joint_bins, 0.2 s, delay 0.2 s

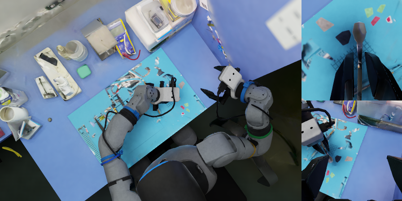R joints 23 -37 -68 -47 23 73 77, 158 -278 192, 73 32 -60, 36 -93 -5, 82. L joints -87 2 -95 33 -40 19 -52, 194 -145 45, -32 -42 -85, -80 60 1, 15. Camera 168 -44 984, 6 -4 -100, -59 -81 0

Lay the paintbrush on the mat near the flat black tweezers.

128 128 128 128 128 128 128 255 129 140 133 106 117 154 150 0
